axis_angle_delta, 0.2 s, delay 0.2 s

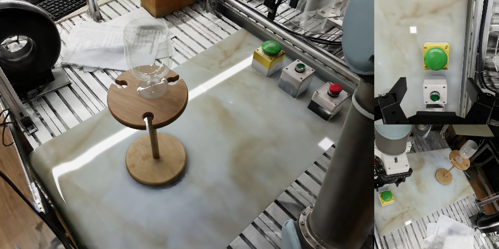R 541 -308 200, 0 0 -100, -2 -100 0, 85. Camera 130 396 709, 45 -40 -80, -65 -76 1

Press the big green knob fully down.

position: 0.1 0.1 0.0; rotation: -0.26 -0.93 0.25 0.1; gripper: 8.7
